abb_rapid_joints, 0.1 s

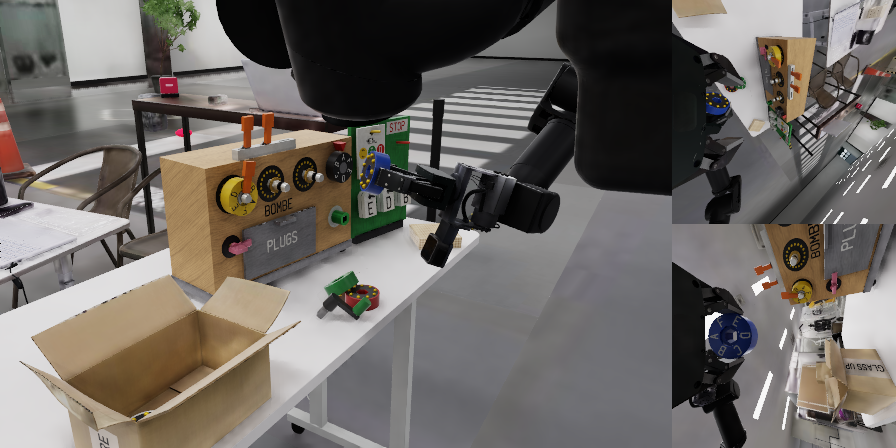R joints -29 -35 92 -92 162 46 36, 320 52 285, 66 69 30, -73 68 2, 66. L joints -17 70 -11 -138 130 42 34, 360 110 442, 45 -69 -57, -45 -72 52, 79. Camera -128 780 500, 55 -76 -33, -81 -58 0
T_ROB_R: MoveAbsJ [-29.1,-35.3,92.4,-92.2,162.0,46.1,35.9], vmax, fine, tool0;
T_ROB_R: g_MoveTo 66.1;
T_ROB_L: MoveAbsJ [-17.3,70.3,-10.5,-137.8,129.8,42.1,33.9], vmax, fine, tool0;
T_ROB_L: g_MoveTo 79.2;

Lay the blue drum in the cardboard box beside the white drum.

T_ROB_R: MoveAbsJ [-30.6,-34.2,93.9,-90.6,161.8,48.8,31.3], vmax, fine, tool0;
T_ROB_R: g_MoveTo 25.1;
T_ROB_L: MoveAbsJ [-1.0,75.3,5.4,-138.3,130.8,44.4,23.9], vmax, fine, tool0;
T_ROB_L: g_MoveTo 79.7;
